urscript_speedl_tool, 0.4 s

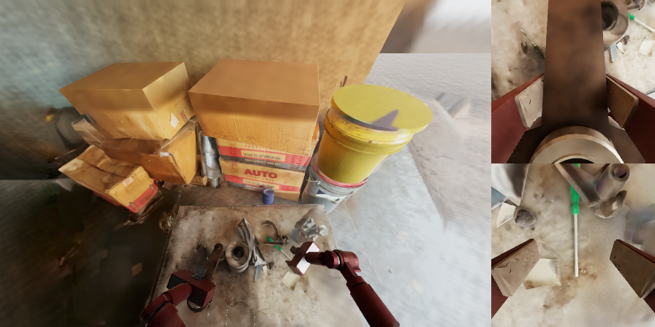R 234 937 205, -24 94 24, 71 0 71, 74. L -161 796 96, 21 92 32, 93 -9 -36, 53. Base. Camera 1014, 0 75 66, 100 0 0

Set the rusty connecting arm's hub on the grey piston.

speedl(in_tool([0.000, -0.001, 0.001, 0.00, 0.00, 0.00]), a=5) # right
rq_move(0) # right
speedl(in_tool([0.122, 0.269, 0.140, -0.41, -0.27, 0.40]), a=5) # left
rq_move(215) # left
set_base([0.001, -0.001, 0.001])
